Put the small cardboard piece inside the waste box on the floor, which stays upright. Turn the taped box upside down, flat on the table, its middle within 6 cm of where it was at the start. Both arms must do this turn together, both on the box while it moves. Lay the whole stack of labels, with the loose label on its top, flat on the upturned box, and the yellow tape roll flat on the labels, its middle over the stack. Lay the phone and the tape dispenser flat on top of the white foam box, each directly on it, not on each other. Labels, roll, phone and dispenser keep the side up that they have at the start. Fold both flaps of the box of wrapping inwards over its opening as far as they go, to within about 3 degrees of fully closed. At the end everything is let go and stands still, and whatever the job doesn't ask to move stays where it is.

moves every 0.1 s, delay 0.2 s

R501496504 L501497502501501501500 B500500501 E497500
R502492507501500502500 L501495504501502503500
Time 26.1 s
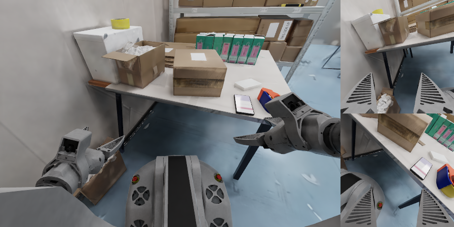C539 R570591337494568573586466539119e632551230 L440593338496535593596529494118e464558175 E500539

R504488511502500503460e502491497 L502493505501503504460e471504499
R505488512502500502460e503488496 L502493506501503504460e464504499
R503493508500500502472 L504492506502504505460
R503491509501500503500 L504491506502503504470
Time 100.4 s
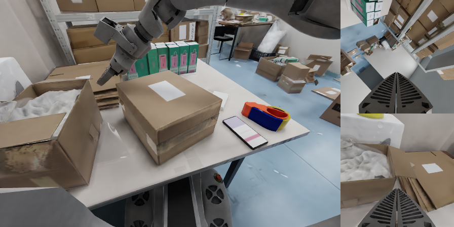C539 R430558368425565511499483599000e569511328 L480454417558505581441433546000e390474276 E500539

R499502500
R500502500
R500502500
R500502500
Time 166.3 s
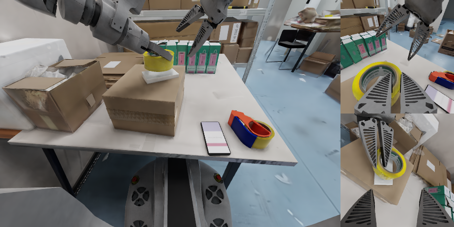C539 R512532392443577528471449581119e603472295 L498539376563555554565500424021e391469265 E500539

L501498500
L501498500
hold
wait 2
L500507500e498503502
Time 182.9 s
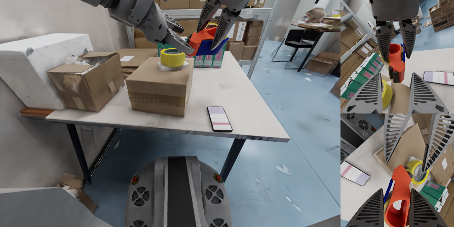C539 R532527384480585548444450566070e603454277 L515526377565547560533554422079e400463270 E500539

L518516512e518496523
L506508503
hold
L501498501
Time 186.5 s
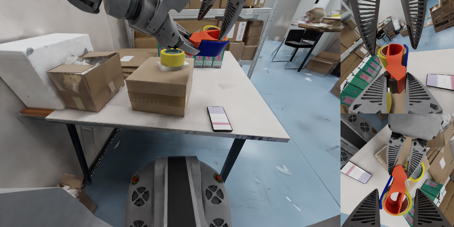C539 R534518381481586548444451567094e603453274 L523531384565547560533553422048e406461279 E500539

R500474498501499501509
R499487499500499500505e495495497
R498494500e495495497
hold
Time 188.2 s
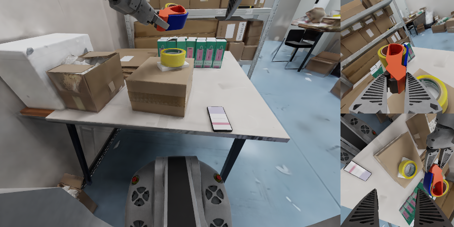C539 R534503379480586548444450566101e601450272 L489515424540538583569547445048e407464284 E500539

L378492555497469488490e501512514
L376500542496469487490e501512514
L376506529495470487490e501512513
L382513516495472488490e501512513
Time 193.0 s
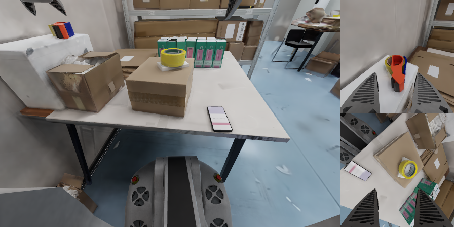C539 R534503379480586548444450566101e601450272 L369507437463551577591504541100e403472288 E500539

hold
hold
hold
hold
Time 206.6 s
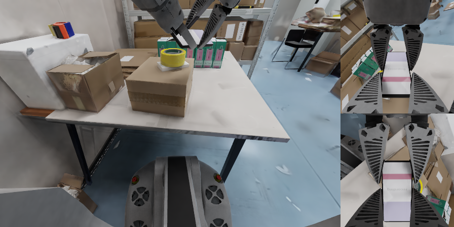C539 R520524381459584535451447569075e599452278 L514523376542556572550552430079e409455272 E500539

R500500499500499500525
R501500500500500500505
hold
hold
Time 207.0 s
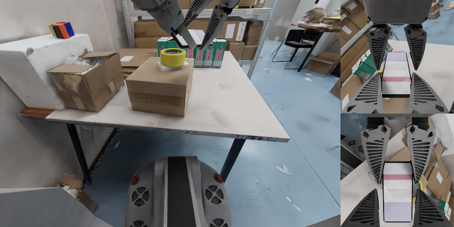C539 R520524381458584534450447569098e599452278 L514523376542556572550552431079e409455272 E500539

hold
R502494499
R504487497
R505471495
R506459493
R507454494e504501495
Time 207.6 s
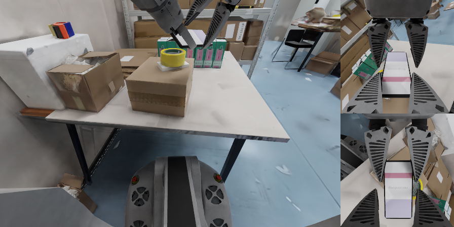C539 R522522380459585534450448569099e600452277 L514523376542556572550552431079e409455272 E500539

R507455494e503501497
R506465497
R502474499
R500486500
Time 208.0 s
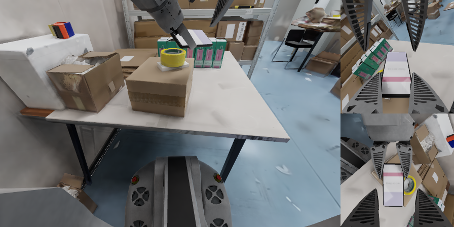C539 R525506377459585534450448569099e601452276 L514523376542556572550552431079e409455272 E500539

R499494501
R498498500
R498499499
hold
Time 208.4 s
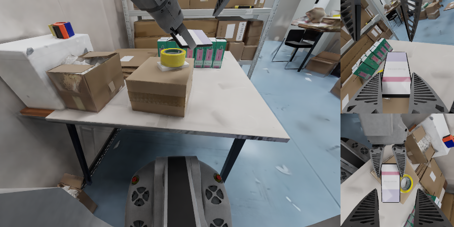C539 R525501377459584535450447569099e600451276 L514523376542556572550552431079e409455272 E500539

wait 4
L495497505501498499490e500500499
L481490519502493498490e498500496
L461478538503487495490e495500491
L437468553505481492490e491501487
L414459562507476490490e488503482
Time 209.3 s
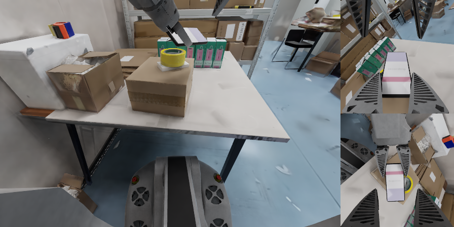C539 R525501377458584534450447569099e600451276 L508521381538555575555552435079e409455271 E500539

L393454563508473489490e486504480
L374452558509471488490e484506479
L360455548510469488490e483509478
L353461534510468489490e483510479
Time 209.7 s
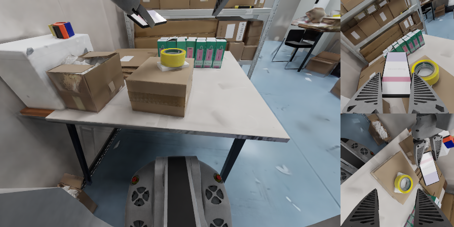C539 R525501377458584534450447569099e600451276 L470509404515545588579548461079e404456265 E500539

L353470519509470490490e484512480
L360479505508472490490e484513481
L375486495508475492490e486513484
L397492489506479493490e488512487
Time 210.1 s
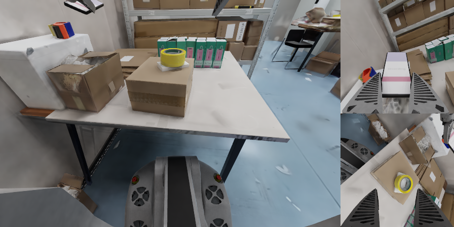C539 R525501377458584534450447569099e600451276 L418501415485537592592539499079e399460259 E500539

L424496488504485495490e491509490
L455498491503491497460e495506494
L482497496502496499460e498502497
L496496499501499499469
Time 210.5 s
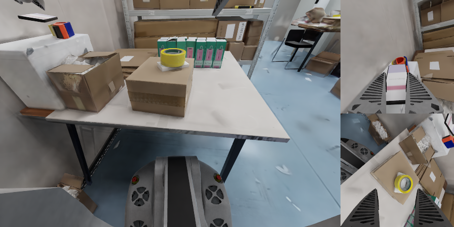C539 R525501377458584534450447569099e600451276 L374499411462533586591530529054e394465254 E500539

L500499500500500499477
hold
L502501500
L502501500
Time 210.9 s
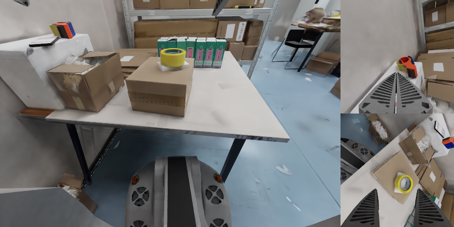C539 R525501377458584534450447569099e600451276 L370498410459532585590528533000e393465253 E500539

hold
L494507501499498497500e499502504
L477524503498492490500e498506514
L458548503495485481500e497511525
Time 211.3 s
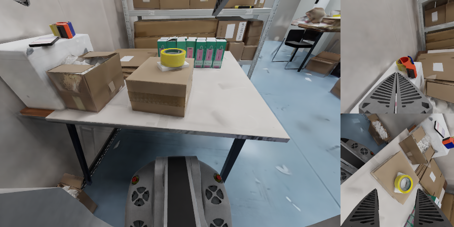C539 R525501377458584534450447569099e600451276 L370498410459532585590528532000e394465253 E500539

L450563501494481476500e497515531
L452568496493482478500e497516529
L466552494494487485500e498512520
L483527496497493494500e499506510
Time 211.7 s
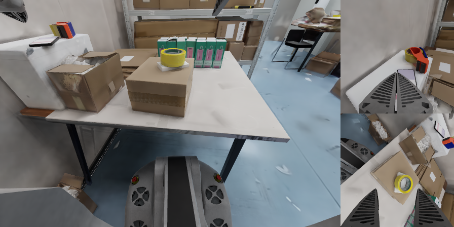C539 R525501377458584534450447569099e600451276 L356514411455548575587505549000e393469261 E500539

L495511498
L499503499
L500503499
L499502500
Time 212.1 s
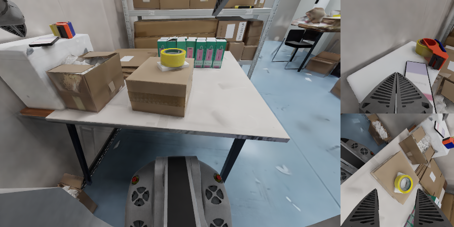C539 R525501377458584534450447569099e600451276 L349523409453554569583499556000e392471266 E500539

hold
L499508500e498503500
L499521500e494509500
L500524500e493511500
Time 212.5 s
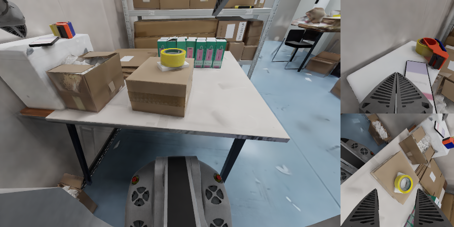C539 R525501377458584534450447569099e600451276 L350524409453555569583500556000e392471266 E500539

L501515500e496507500
L500505500
hold
hold
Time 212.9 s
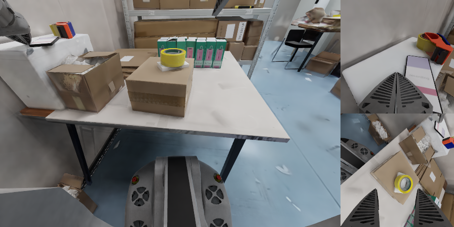C539 R525501377458584534450447569099e600451276 L350530409453555569582499557000e390474266 E500539

hold
L499501500500500500540
L499501500500500500540
L499502499499500500540
L499503498499500500540
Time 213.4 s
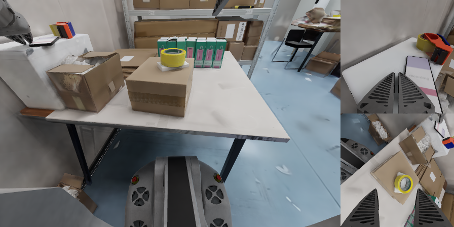C539 R525501377458584534450447569099e600451276 L350530410453554570582499557009e390474266 E500539

L500503498499500500540
L500503499499500500540
L500502499499500500531
L500502499499500500518
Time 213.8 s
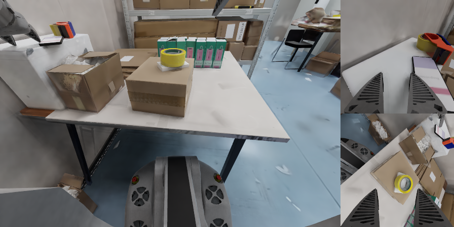C539 R525501377458584534450447569099e600451276 L349530410453554570583499557077e390474266 E500539

L500502499500500500507
hold
hold
hold
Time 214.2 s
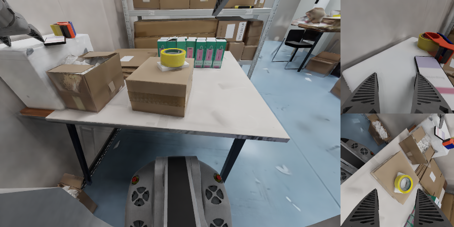C539 R525501377458584534450447569099e600451276 L349530409453554569582499557099e390474266 E500539

L501493498
L502486496
L505471494
L506457493
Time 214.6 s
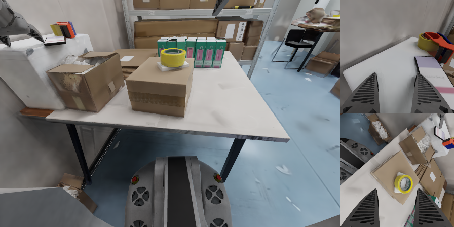C539 R525501377458584534450447569099e600451276 L350530409453555569582500557100e390474265 E500539

L504457495
L501465498
L500480500
L500490501
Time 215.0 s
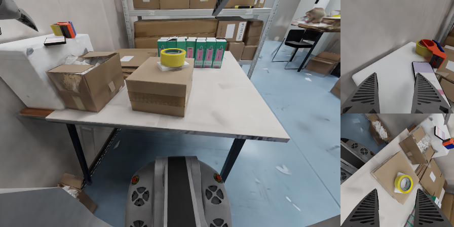C539 R525501377458584534450447569099e600451276 L351518406453555569583500556100e392470263 E500539

L501495501
L501495501
L501495501
L500496501
L500498500
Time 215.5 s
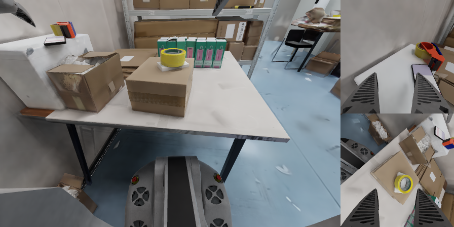C539 R525501377458584534450447569099e600451276 L351515406453555569583500557100e393468263 E500539

hold
Le503496500
Le503496500
L501497502
